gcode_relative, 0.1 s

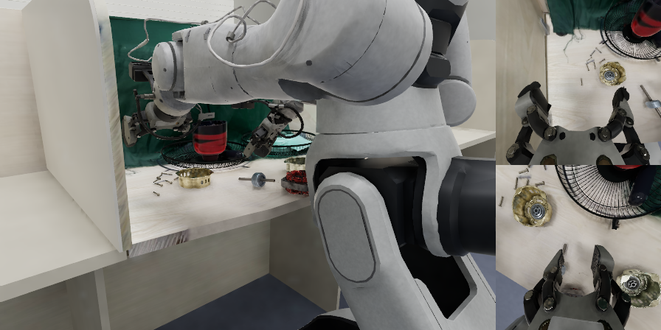R 320 2 74, 52 29 -80, 38 -92 -8, 53. L 318 281 157, 81 -10 -58, -12 -99 -1, 119. Camera -380 590 298, 74 -61 -27, -63 -77 1

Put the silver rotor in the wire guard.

T1 G91 G1 X-10.3 Y3.7 Z-0.9 A0.7 B0.7 C1.3 S54.6
T2 G91 G1 X0.0 Y0.0 Z0.0 A0.0 B0.0 C0.0 S120.2
